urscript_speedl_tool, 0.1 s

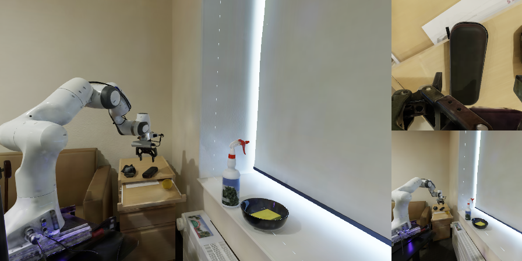R -337 407 1447, 1 98 18, -98 -2 19, 87. Camera 479, 0 13 99, 100 -1 0

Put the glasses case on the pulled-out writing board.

speedl(in_tool([-0.003, 0.006, 0.005, 0.00, 0.00, 0.00]), a=5)
rq_move(0)
